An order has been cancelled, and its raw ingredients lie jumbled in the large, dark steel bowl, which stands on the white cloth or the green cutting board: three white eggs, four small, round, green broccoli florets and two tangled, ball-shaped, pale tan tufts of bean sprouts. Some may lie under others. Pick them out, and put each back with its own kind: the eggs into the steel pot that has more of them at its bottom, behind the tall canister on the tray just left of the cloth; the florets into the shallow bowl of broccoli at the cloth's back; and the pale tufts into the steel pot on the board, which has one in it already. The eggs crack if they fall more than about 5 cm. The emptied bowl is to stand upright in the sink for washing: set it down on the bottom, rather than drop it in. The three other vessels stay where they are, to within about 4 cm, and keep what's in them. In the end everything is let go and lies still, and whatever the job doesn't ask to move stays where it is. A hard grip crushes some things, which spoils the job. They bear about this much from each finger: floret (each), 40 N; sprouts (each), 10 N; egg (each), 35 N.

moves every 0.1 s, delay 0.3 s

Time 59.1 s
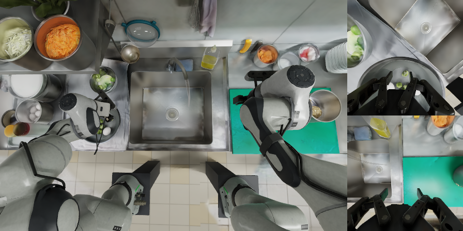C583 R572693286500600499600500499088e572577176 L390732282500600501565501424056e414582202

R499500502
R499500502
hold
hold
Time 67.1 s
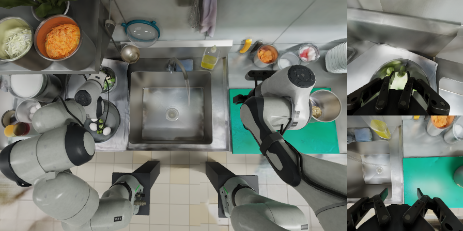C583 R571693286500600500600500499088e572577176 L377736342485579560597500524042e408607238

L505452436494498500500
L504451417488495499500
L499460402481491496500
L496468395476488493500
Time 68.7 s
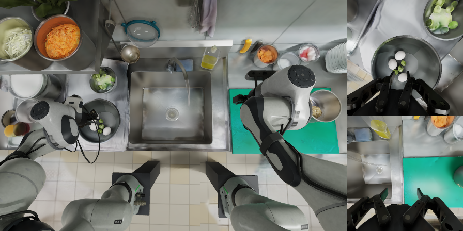C583 R571693286500600500600500499088e572577176 L374721269499600499582501557041e408578187

L493510515
L494504516
L495502517
L495503514
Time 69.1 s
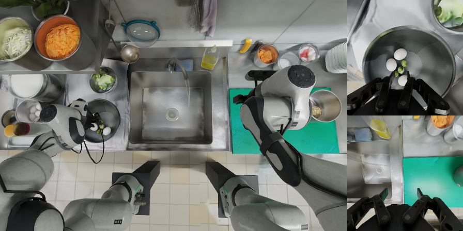C583 R571693286500600500600500499088e572577176 L374730266500600497582502557041e408580194

L495504509
L495504504
L496503501
L498500499
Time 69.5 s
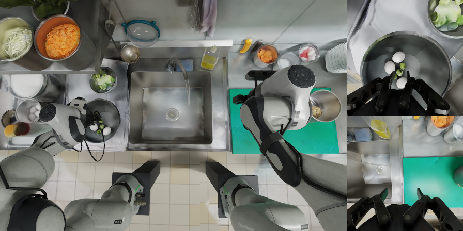C583 R571693286500600500600500499088e572577176 L374730269500600500582500557041e408580196

hold
L501497499
L502497499
L502497499
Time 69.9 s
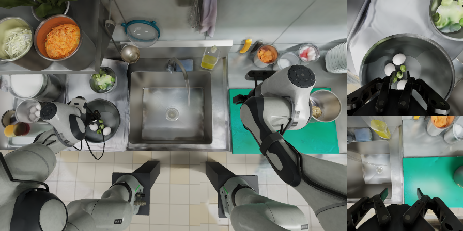C583 R571693286500600500600500499088e572577176 L372731271499600500582501557041e409581199

L502497499
L502497499
L502497499
L501497499
L501497499
L501498499
L501498498
L501499498
L501500497
L501501497
L501501497
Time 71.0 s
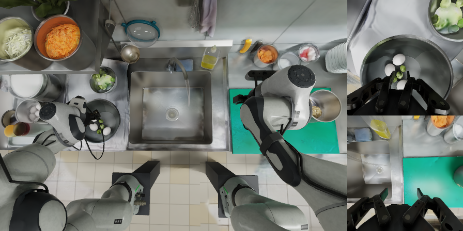C583 R571693286500600500600500499088e572577176 L372731271499600501582500557041e408581198

L501501497
L501500498
hold
hold
hold
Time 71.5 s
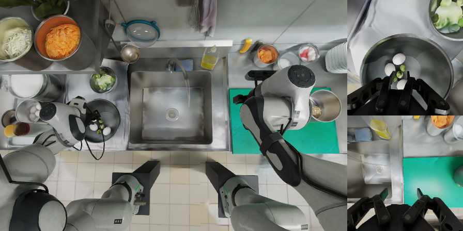C583 R571693286500600500600500499088e572577176 L373731271499600500582500557041e408581198

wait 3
L500503500
L500506500
L500507500
L500510501
L500512502
L500512503
L499515504
L499517505
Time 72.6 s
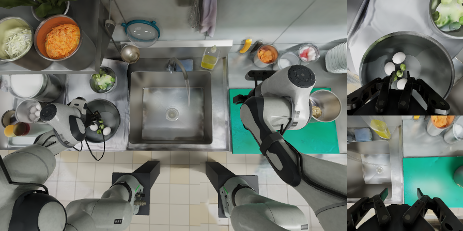C583 R571693286500600500600500499088e572577176 L373731269500600500582500557041e408580198

L498517506
L496519505
L495520505
L495520505
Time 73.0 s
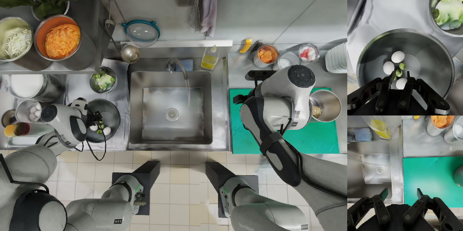C583 R571693286500600500600500499088e572577176 L374732269501600500582499557041e409581198

L495520505
L495521506
L495520506
L495520506
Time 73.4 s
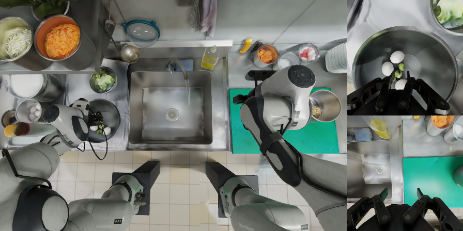C583 R571693286500600500600500499088e572577176 L375734269501600500582499557041e409581200

L494520506
L494519506
L494520507
L494520507
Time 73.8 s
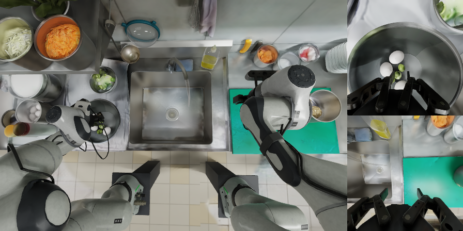C583 R571693286500600500600500499088e572577176 L375737269501600500582499557041e409582203

L494520507
L494521507
L493521508
L493520508
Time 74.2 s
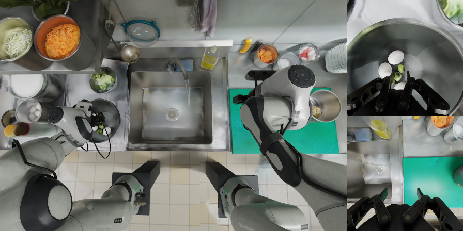C583 R571693286500600500600500499088e572577176 L375740269501600500582499557041e409583206

L494519507
L495518506
L495517505
L495517505
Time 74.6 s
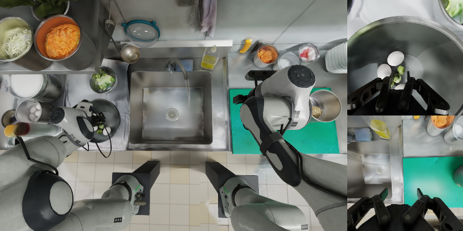C583 R571693286500600500600500499088e572577176 L375742269501600501582498557041e409584208

L495517504
L496516503
L496513501498500501467
L497507501498500501467
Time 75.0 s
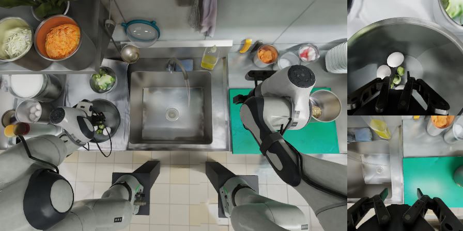C583 R571693286500600500600500499088e572577176 L374742270501600502582498557041e409585209

L498502501499500500468
L500500500500500500482
L500500500500500500482
L500500499500500500482
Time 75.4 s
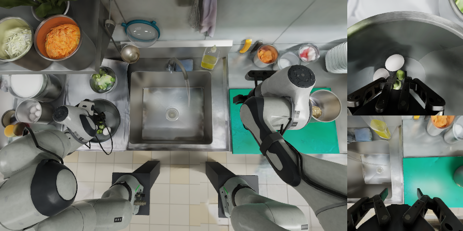C583 R571693286500600500600500499088e572577176 L373746271499600500582500557026e408587214

hold
L500488499501502500490
L500477499501503500490
L501454499502507500490
L502433497503510500490
L509417508506512500490
L516409517510513500490
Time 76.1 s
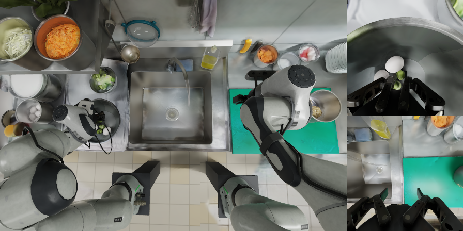C583 R571693286500600500600500499088e572577176 L372745272499600501583501555026e408586212

L524428539516513505490
L528451556521512509490
L531477570523511512490
L533495578523511513490
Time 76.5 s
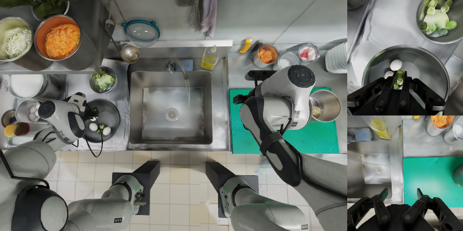C583 R571693286500600500600500499088e572577176 L370726279497600508590499544026e409581200

L530508581524511510490
L526514585524510508490
L516524579519507504490
L507531571514504501490
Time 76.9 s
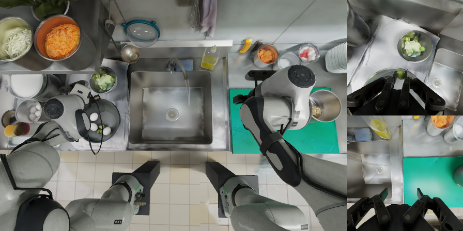C583 R571693286500600500600500499088e572577176 L377716302487593534595501532026e411581199

L499539559508501499490
L495541552505500498490
L495535541503500498490
L497527533
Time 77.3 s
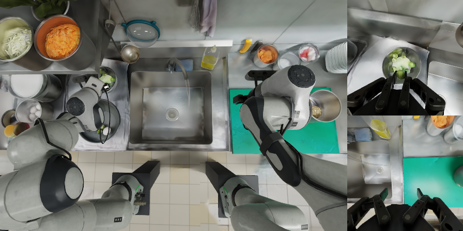C583 R571693286500600500600500499088e572577176 L383724324486584552597502523026e410591219

L500512522
L502500513
L504491507
L504487504
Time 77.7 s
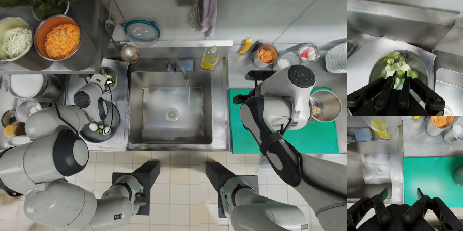C583 R571693286500600500600500499088e572577176 L380737334487584553597500524026e406602233

L504487502
L504488501
L504489500
L503490498
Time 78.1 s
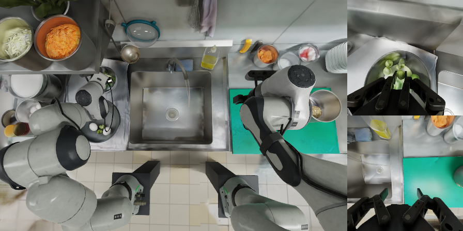C583 R571693286500600500600500499088e572577176 L379740337487583554597500523026e405605236

L501491497
L500495495
L500499493
L500501493
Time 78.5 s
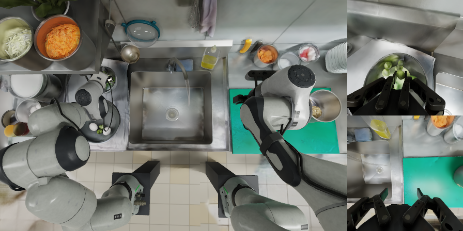C583 R571693286500600500600500499088e572577176 L380738338488582555597499523026e405604235

L500502494
L500501497
hold
hold
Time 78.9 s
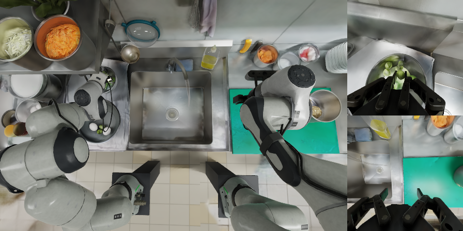C583 R571693286500600500600500499088e572577176 L381736337488582555597499523026e405603234

hold
hold
hold
hold
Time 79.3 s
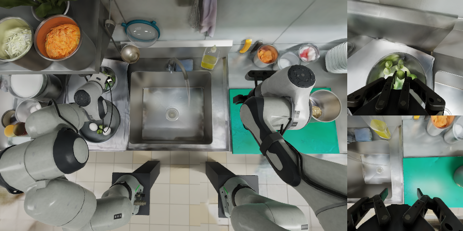C583 R571693286500600500600500499088e572577176 L381737337488583555597499523026e405603234

L500500501500500500515
L500500501500500500515
L500500501500500500515
L500500501500500500508
L501491495
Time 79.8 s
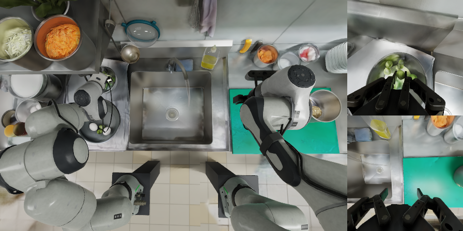C583 R571693286500600500600500499088e572577176 L380737337488583555597499523026e405603234

L503482489
L504466474
L505453460
L501448439495505504500
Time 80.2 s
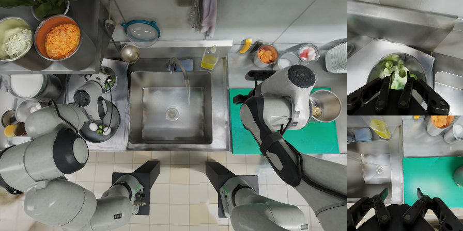C583 R571693286500600500600500499088e572577176 L380736337488583555597499523041e405602233

L498446422490510509500
L491455409485516513500
L496468429488513510500
L497476427487516510500
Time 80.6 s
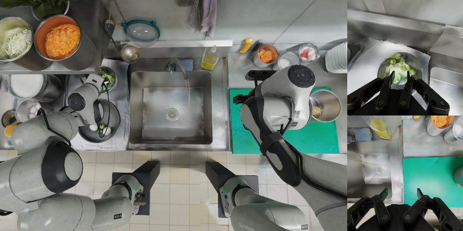C583 R571693286500600500600500499088e572577176 L381725328487584553598501521041e407593222

L495481425485519511519
L487482416482522514519e481483411
L483480416482523513519
L487479421483523511507
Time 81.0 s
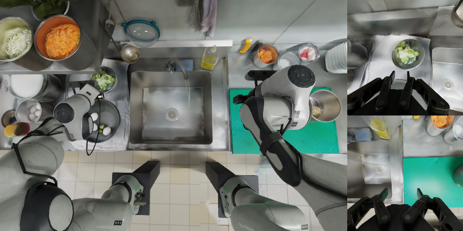C583 R571693286500600500600500499088e572577176 L378715307484588544599513509041e411582202

L492492440487520507500
L494506458491517504500
L491527481496511502500
L487544497498507501500
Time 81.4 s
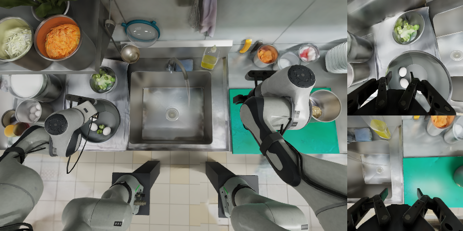C583 R571693286500600500600500499088e572577176 L372713282478594527595527484060e406578180

L486546509499505501500
L486546515499503501500
L487534516
L487520517
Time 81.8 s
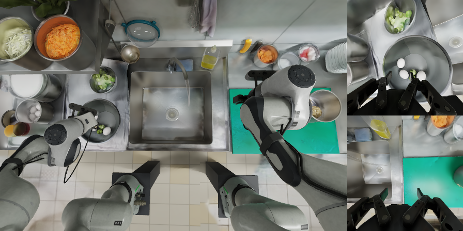C583 R571693286500600500600500499088e572577176 L371717270479595523592527471060e405578174

L489509516
L491502515
L494499514502501501500
L494499514
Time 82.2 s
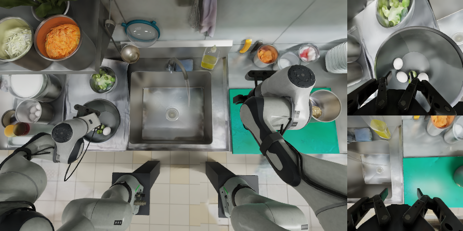C583 R571693286500600500600500499088e572577176 L369727270480596520591526469060e405579188

L495501511
L496503507
L498504504
L499503501
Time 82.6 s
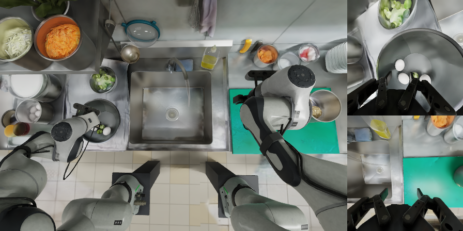C583 R571693286500600500600500499088e572577176 L368726272479595522591527469060e405579190

hold
hold
L500498500
L501498500
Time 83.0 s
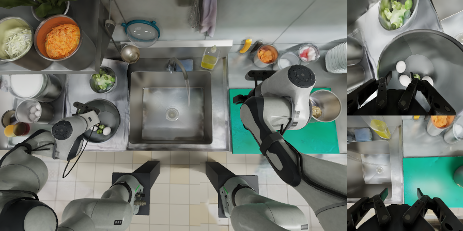C583 R571693286500600500600500499088e572577176 L367728274478595522591528468060e406580193

L501498500
L501498499
L501498499
L501498499
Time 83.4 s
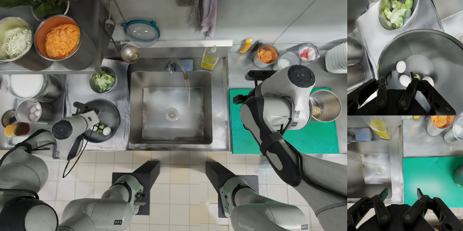C583 R571693286500600500600500499088e572577176 L367728274478595522591528468060e406580193

L501498499
L501498499
L502498499
L502498499
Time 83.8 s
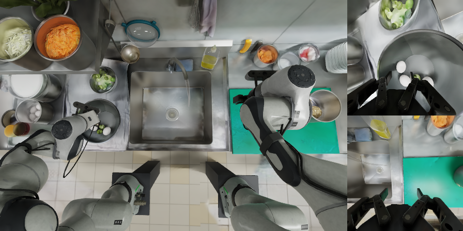C583 R571693286500600500600500499088e572577176 L367728274479595522591528469060e406580193

L502498499
L502498499
L501499499
L501499498
L501500498
L501500497
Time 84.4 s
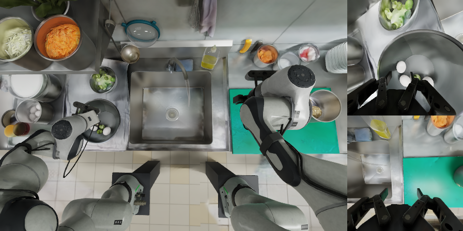C583 R571693286500600499600500499088e572577176 L367728274479595522591528468060e406580193

L501500497
L501500498
hold
hold
hold
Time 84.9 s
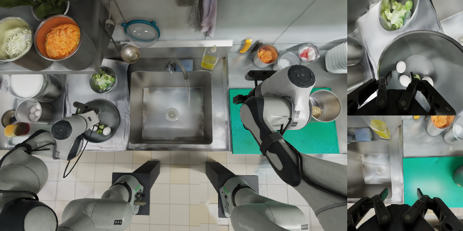C583 R571693286500600499600500499088e572577176 L367727274479595522591528468060e406580193

hold
L499503500498501501500
L498506502497501501500
L499507503496501501500
L499509506495501502500
L499511508494502502500
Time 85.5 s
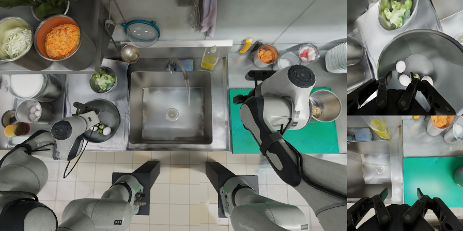C583 R571693286500600499600500499088e572577176 L367727274479595522591527468060e406579192

L499511510495502502500
L497512512495502503500
L496515512494502503500
L495516513494502503500
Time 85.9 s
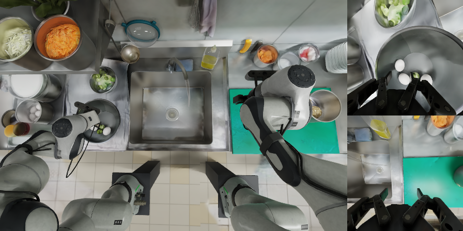C583 R571693286500600499600500499088e572577176 L367728272479596518590526466060e406580193

L494518513495501503500
L494519513497501503500
L494518512498500502500
L494519512
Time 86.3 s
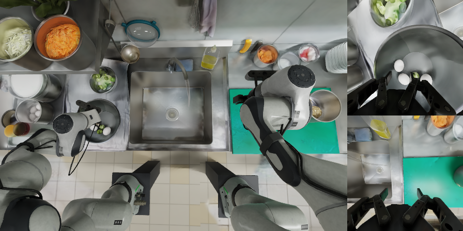C583 R571693286500600499600500499088e572577176 L368729273479597514590525463060e407580195

L494519513
L495518513
L494519514
L494519514
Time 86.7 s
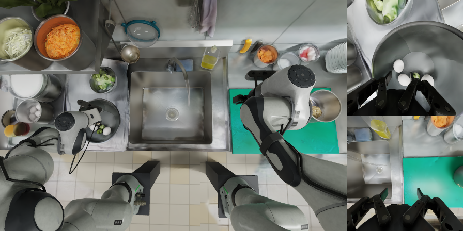C583 R571693286500600499600500499088e572577176 L367732273478597512589525463060e407581198

L494519514
L494520513
L494520513
L494519513
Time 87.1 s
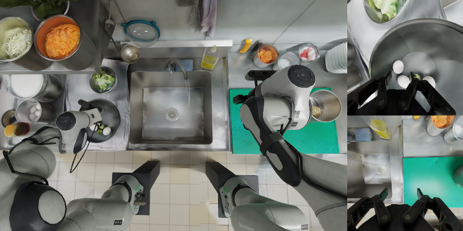C583 R571693286500600499600500499088e572577176 L366734273478597512589525463060e407582201

L493520513
L493520512
L493520512
L493520512
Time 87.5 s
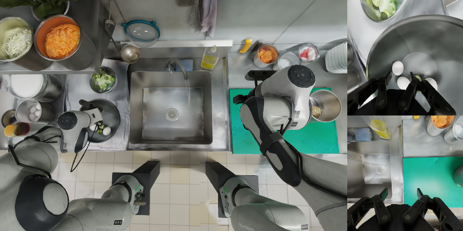C583 R571693286500600499600500499088e572577176 L366737274478597512589525462060e407583205

L493521512
L493520511
L494518511
L494515510
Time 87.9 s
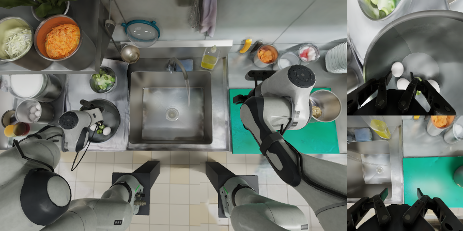C583 R571693286500600499600500499088e572577176 L366739274478597512589525462060e408584208

L495513510
L496512509
L496512509
L496512507
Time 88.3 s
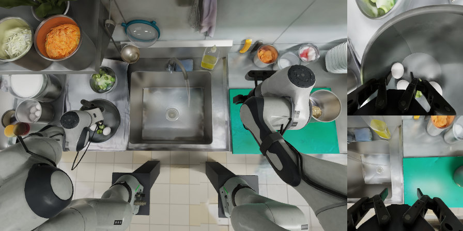C583 R571693286500600499600500499088e572577176 L365741275478597511589525462060e408586211

L497512504499499501481
L498509501499499501481
L500505500499499500481
hold
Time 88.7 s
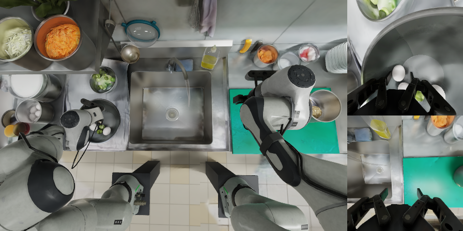C583 R571693286500600499600500499088e572577176 L364741277478597513589526462060e408587212

L502499498
L501499497
L502496496
L503493496
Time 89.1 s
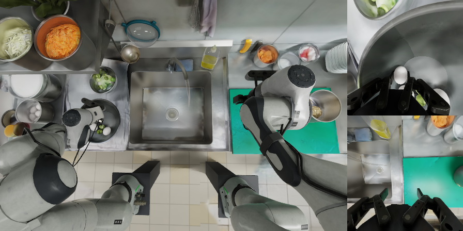C583 R571693286500600499600500499088e572577176 L363744278477597512589526462042e408588216

L503491496
L504488495500500500479
L504486495500500500479
L505484494499500500479
L506481494
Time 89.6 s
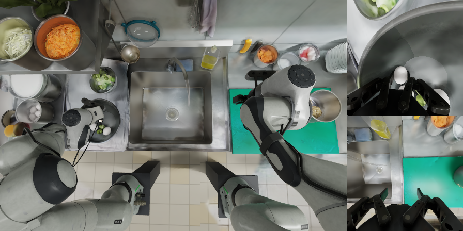C583 R571693286500600499600500499088e572577176 L363744278477597512589526462042e407588216

L506478494
L507477494
L507479494
L507483493
